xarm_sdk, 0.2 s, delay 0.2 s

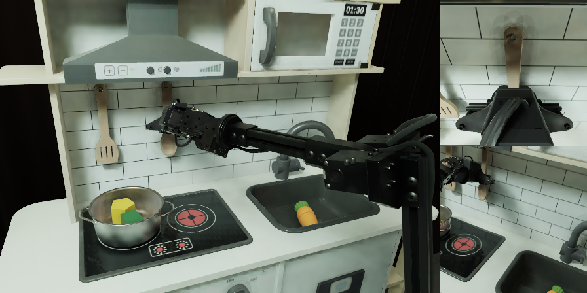R 488 121 153, 95 -5 -32, -5 -100 0, 16. Camera -102 290 358, 84 -40 -38, -42 -91 4
arm.set_servo_cartesian([487.7, 120.7, 152.6, 179.2, -71.5, -2.0])
arm.set_gripper_position(265)

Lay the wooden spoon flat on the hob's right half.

arm.set_servo_cartesian([464.2, 125.9, 156.3, 178.5, -71.0, -1.2])
arm.set_gripper_position(0)
